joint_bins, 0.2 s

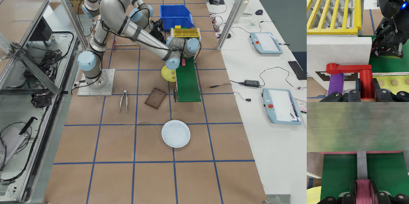R joints 80 -58 92 -120 -60 -101, 665 -216 92, 1 51 -86, 100 -2 0, 25. L joints -136 -122 -92 -23 119 -35, 526 -180 194, 67 -1 -74, -2 -100 0, 21. Camera 427 -1124 998, 0 50 -87, 100 -1 -1

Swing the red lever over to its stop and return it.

128 128 128 128 128 128 0 128 128 128 128 128 128 53
